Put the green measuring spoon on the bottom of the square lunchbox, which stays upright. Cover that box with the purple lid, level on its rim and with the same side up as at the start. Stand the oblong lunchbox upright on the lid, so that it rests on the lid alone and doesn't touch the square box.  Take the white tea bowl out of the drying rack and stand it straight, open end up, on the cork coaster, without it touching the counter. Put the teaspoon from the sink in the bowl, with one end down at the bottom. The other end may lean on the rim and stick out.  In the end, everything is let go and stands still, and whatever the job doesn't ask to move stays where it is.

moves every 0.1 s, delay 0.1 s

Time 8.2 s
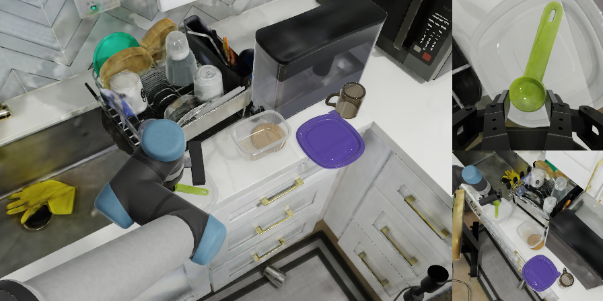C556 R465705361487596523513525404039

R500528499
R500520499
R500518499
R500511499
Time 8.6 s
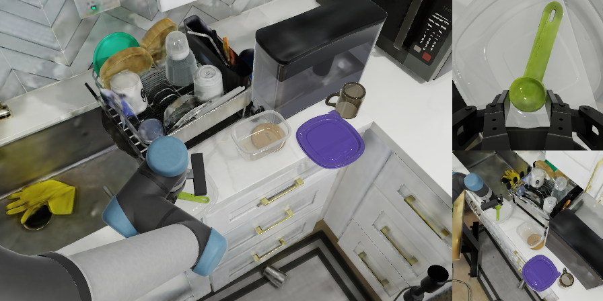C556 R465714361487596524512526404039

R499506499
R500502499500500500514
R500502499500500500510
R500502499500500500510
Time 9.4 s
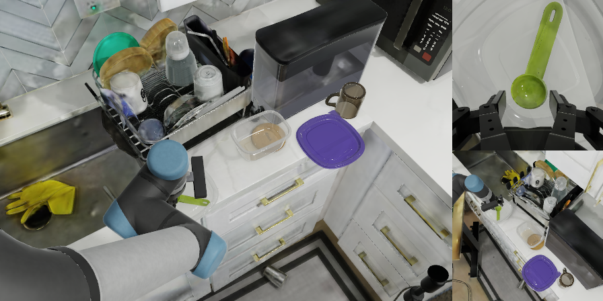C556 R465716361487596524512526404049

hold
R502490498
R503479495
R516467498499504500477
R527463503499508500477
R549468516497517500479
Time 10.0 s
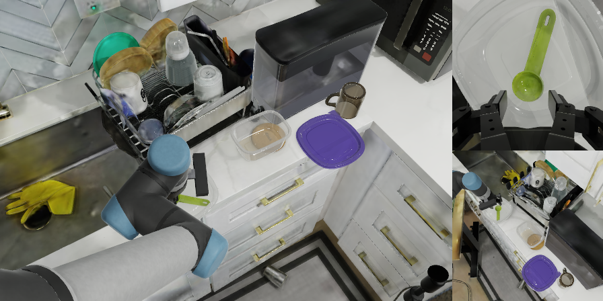C556 R468709360487596524509525404039

R561476525495522500495
R570482531494526500500
R569483530494525500500
R570484530494525500500
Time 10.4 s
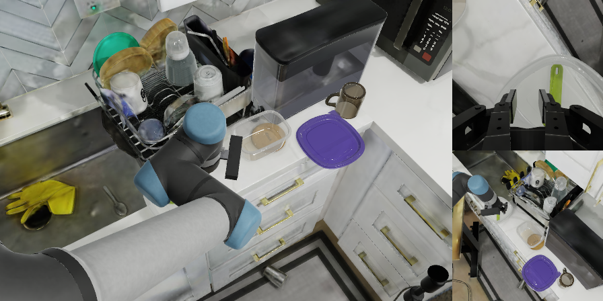C556 R489701368492598520483519403026

R571486530493525501500
R571489530493526501500
R571492530493526501500
R571495530494526500500
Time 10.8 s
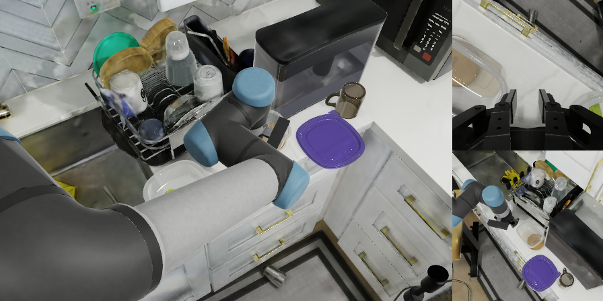C556 R518696381497599513449510415026

R571497530493526500500
R569499529493525500500
R567500528493524500500
R556500523495520500500
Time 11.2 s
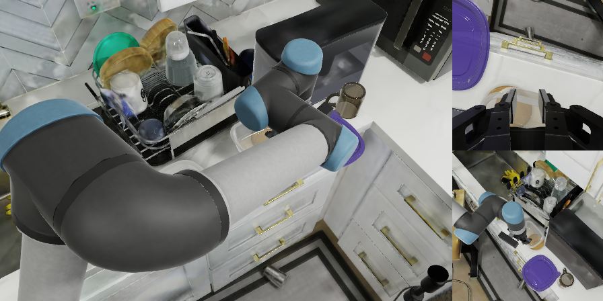C556 R543695392500600505425503434026

R547500519496517500500
R531500512497511500500
R522500508498508500500
R510499503499504500500
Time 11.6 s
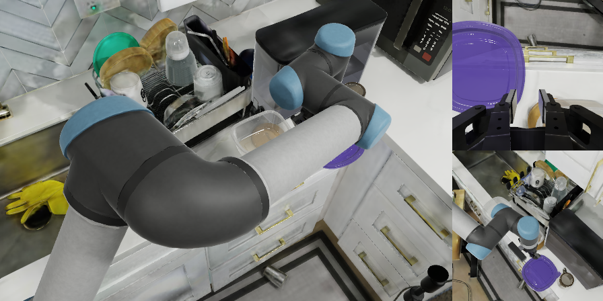C556 R556695397500600500415500448026

R506499501
hold
hold
hold
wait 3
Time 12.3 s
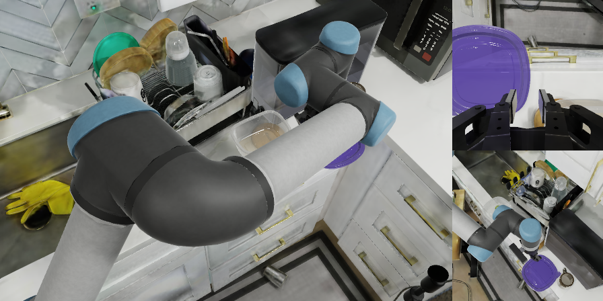C556 R557695398500600500414500450026

hold
R500510501
R500520502500501500500
R499535503500502500500
R499543503500503500500
R498543502500503500500
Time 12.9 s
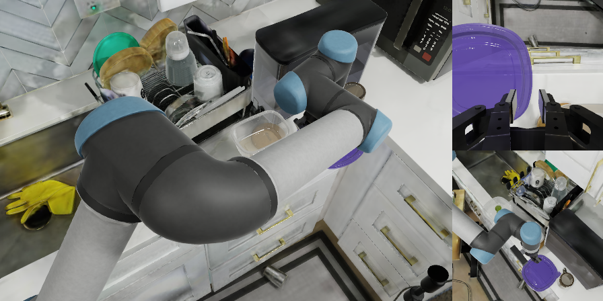C556 R558703398500600500413501451026

R498536502
R497525501500501501500
R497519501
R497514500
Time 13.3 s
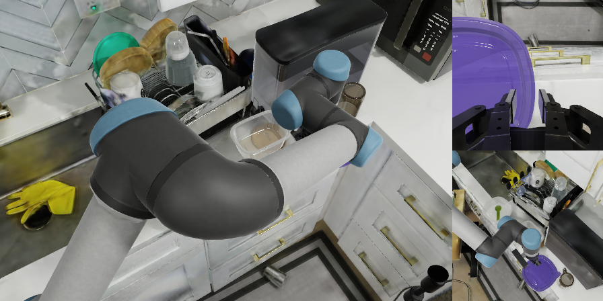C556 R558715399500600500412500453026

R498512500
R498508500
R498504500
R497502500
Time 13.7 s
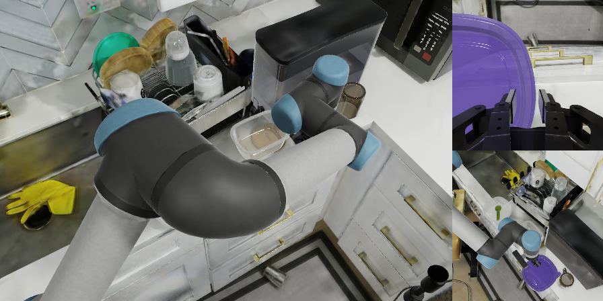C556 R558718399500600501412500453026

R497502500
R498501500
hold
hold
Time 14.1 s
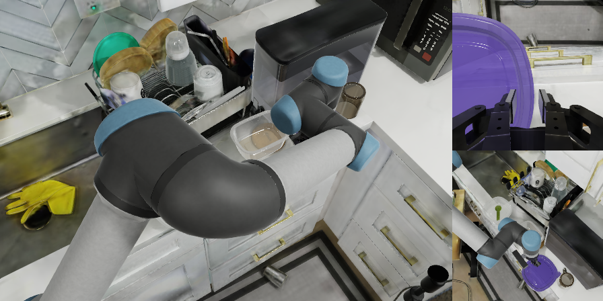C556 R557719399500600500412500453026

hold
hold
R500500501500501500491
R500500501500501500491
R500500501500500500490
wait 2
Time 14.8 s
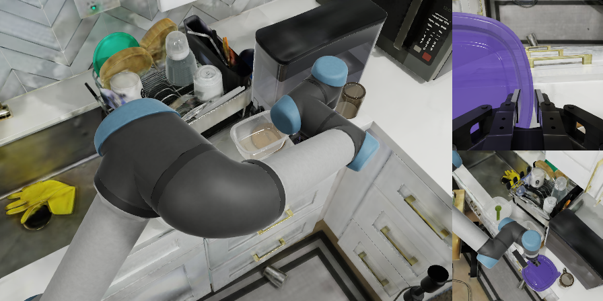C556 R557719399500600500411500454016

hold
hold
hold
R500501500500500500485
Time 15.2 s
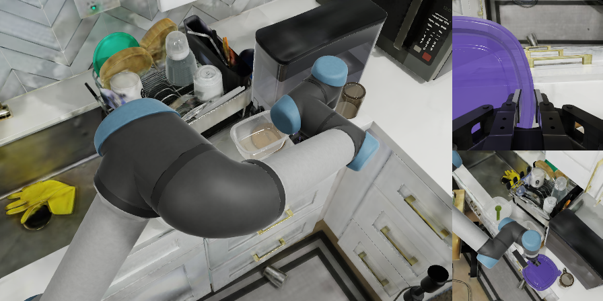C556 R557718399500600500411500454015

R500501500500500500485
R500501500500500500487
R500501500500500500488
R500501500500500500488
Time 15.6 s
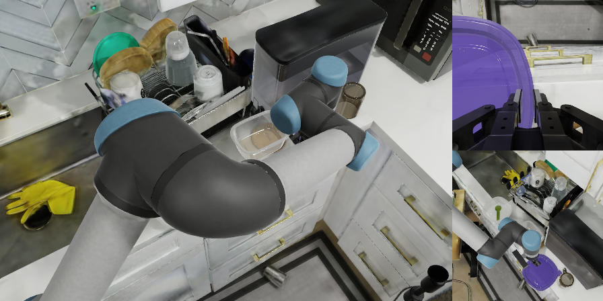C556 R557719399500600500411500454012

R500501500500500500488
R496490499
R493480498
R491474498
R493476499
R496484499
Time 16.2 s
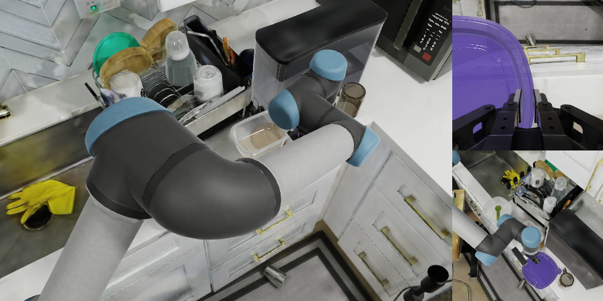C556 R555713399499600500412499453012

R498490499
R500494500
R500494500
R500494500
R500495500
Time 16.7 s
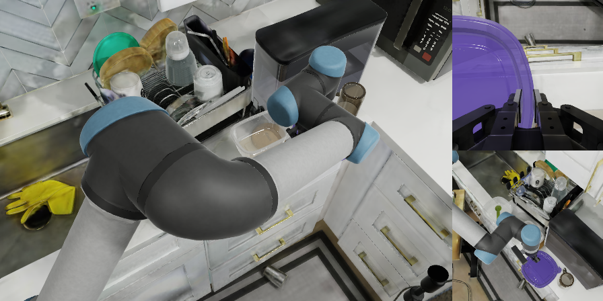C556 R554711398499600500412499453012

R500496500
R500498500
hold
hold
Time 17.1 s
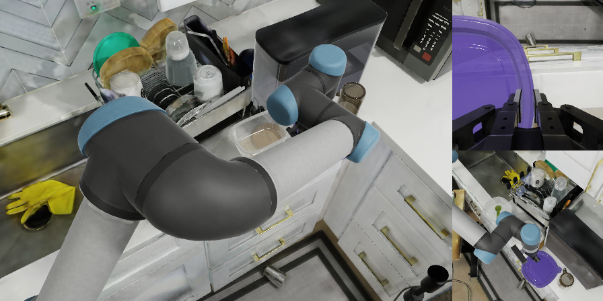C556 R554710398500600500411500454012

hold
R500487499
R500475497
R498454494
R496441491
R473451481
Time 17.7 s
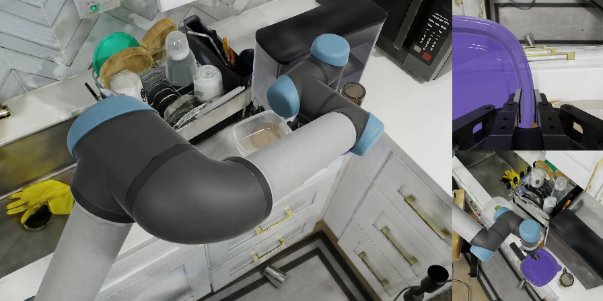C556 R553697397499600500411499454012

R453470472500498500490
R435491466499498501490
R433498466499497501490
R431503466499498501490
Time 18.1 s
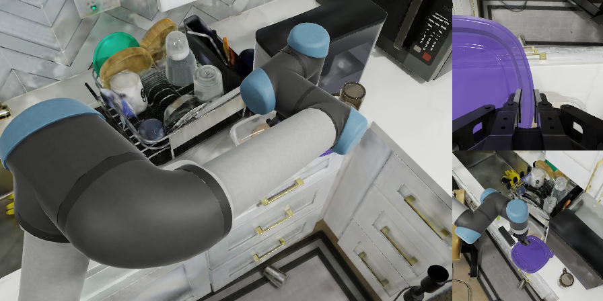C556 R536690387499600499412498452012

R432503466500497501490
R432504468500498501490
R431505468500498501490
R430506468499498501490
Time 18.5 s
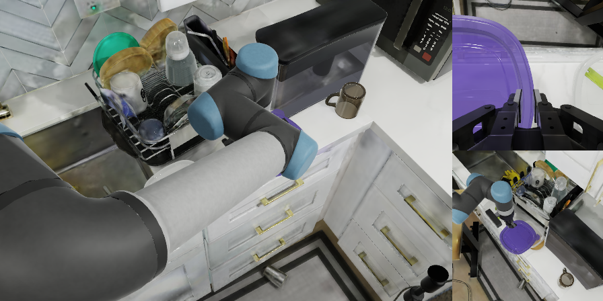C556 R507691373497600498414497449012

R430506468
R429508470
R429509471
R437508475
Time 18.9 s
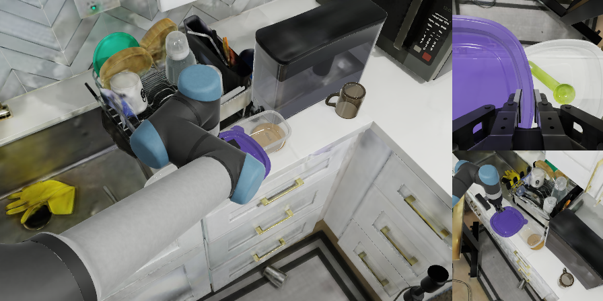C556 R484694362496600498415496448012

R444507477
R460506484
R471505489
R488502496
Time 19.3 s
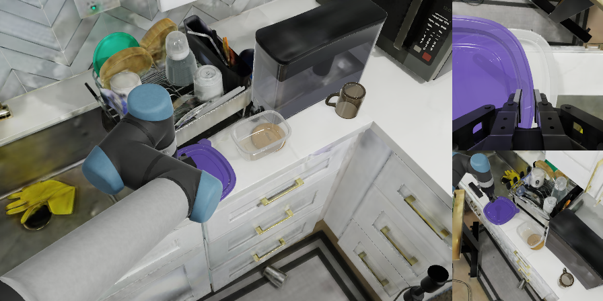C556 R465696355496600498415496448012

R495501499
hold
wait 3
R493505496
R486510491501499499490
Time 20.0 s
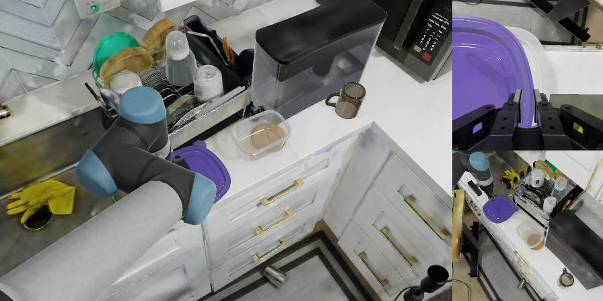C556 R463696354496600498415496448012

R483514489501498498490
R485514491501498498490
R491513494
R494513496
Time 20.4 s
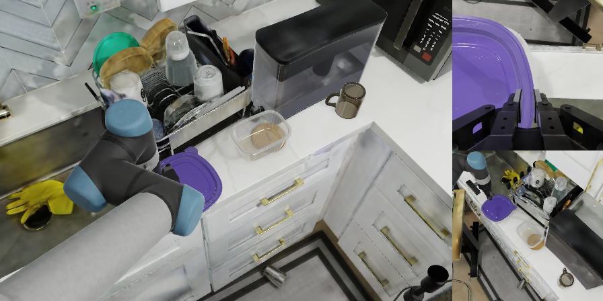C556 R457701351498600499416498446012

R498512498
R499512498
R500508499
R500505499
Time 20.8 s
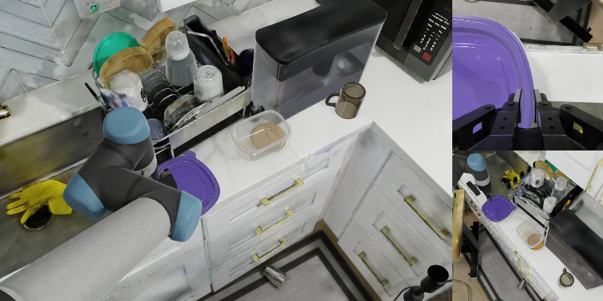C556 R456705350498600499416498446012

R500502499499500499514
R500502499499500499514
R500502499500500500514
R500501500500500500505
